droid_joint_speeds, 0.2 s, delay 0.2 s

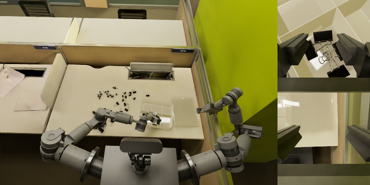R joints 128 -43 -79 -114 65 134 43, 402 -478 272, 24 3 -97, -4 -100 -4, 74. L joints 23 105 7 -57 -37 53 -71, 456 -138 45, 42 -34 -84, -63 -78 0, 49. Camera -178 8 1437, 54 1 -84, 4 -100 1

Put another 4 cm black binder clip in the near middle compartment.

[0.00, 0.00, 0.00, 0.00, 0.00, 0.00, 0.00, 0.00, -0.13, -0.10, -0.11, -0.34, -0.03, 0.25, -0.04, 0.35]
